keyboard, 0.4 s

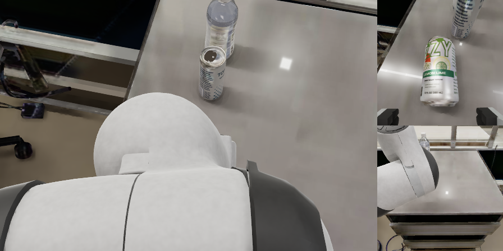R -17 810 360, 1 91 42, 100 0 -2, 76. Camera 907, 0 89 46, 100 0 0

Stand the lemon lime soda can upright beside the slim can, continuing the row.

> f20 w10 i1 z2
